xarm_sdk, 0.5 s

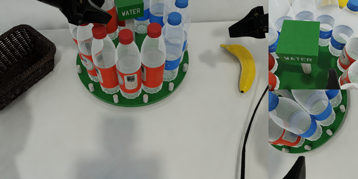R 349 -225 251, 43 52 -73, 43 -83 -34, 100. L 384 88 287, 24 -72 -65, -95 -31 0, 48. Camera -8 10 587, 54 3 -84, -1 -100 -4
right.set_servo_cartesian([348.8, -224.6, 251.2, -155.2, -36.0, 12.3])
right.set_gripper_position(850)
left.set_servo_cartesian([383.6, 87.8, 287.4, -179.8, -49.6, -72.2])
left.set_gripper_position(406)

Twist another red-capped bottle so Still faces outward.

right.set_servo_cartesian([348.9, -224.5, 251.3, -155.2, -36.0, 12.3])
left.set_servo_cartesian([351.9, 106.8, 279.2, -179.2, -47.4, -72.2])
left.set_gripper_position(397)
